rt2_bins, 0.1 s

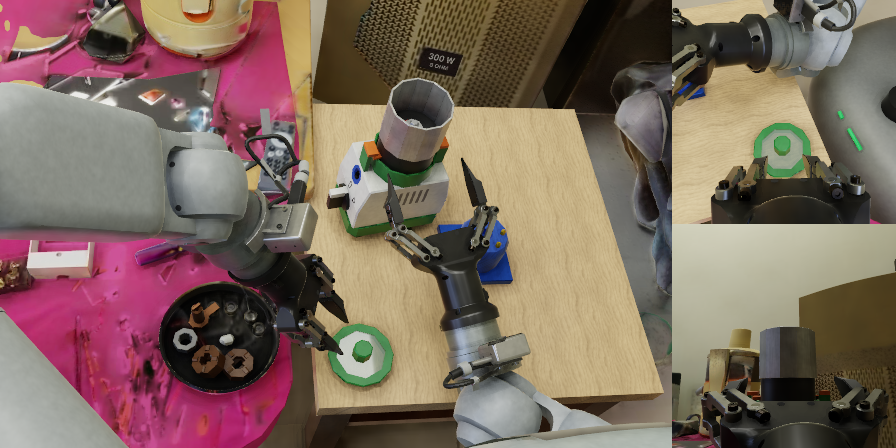R 492 -44 167, 91 23 34, 24 -97 0, 96. L 328 61 65, -14 -55 -82, -97 26 0, 39. Camera 3 205 869, 50 -16 -85, -9 -99 14

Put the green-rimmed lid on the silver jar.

0 128 128 128 128 128 128 1 127 127 127 128 129 126 148
